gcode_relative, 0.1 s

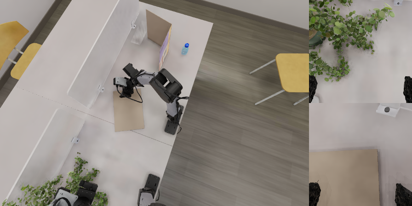R 386 -276 43, 57 43 -70, 44 -88 -18, 80. L 271 271 308, 46 0 -89, 0 -100 0, 94. Camera 47 9 1059, 10 -27 -96, -94 -35 0

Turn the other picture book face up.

T1 G91 G1 X-0.4 Y0.3 Z-2.9 A0.0 B0.0 C0.0 S79.7
